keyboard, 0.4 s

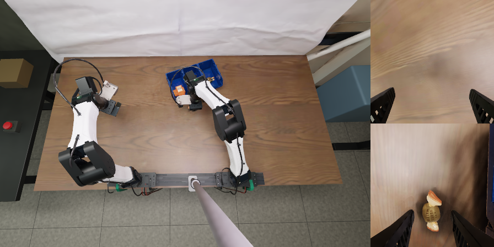R 39 889 378, -8 100 -1, -14 0 99, 48. L -391 761 337, -15 91 38, 90 29 -34, 93. Camera 913, -1 96 29, 100 1 0

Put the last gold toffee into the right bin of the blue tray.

R> a2 r6 w4 i2 j1 x48
